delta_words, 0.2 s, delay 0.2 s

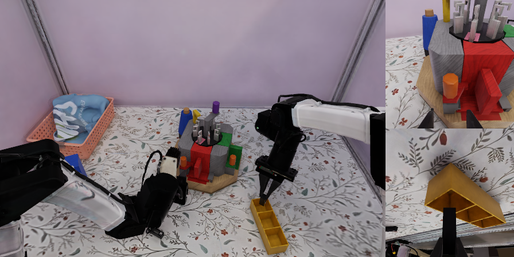R 195 589 411, -28 88 -39, 82 1 -58, 13. L -44 581 480, 29 27 92, 95 0 -30, 36. Camera 679, 0 65 76, 100 0 0

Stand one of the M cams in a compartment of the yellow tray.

R left 1 down 29 away 1 tipaway 0 close 13 L tipaway 0 open 1
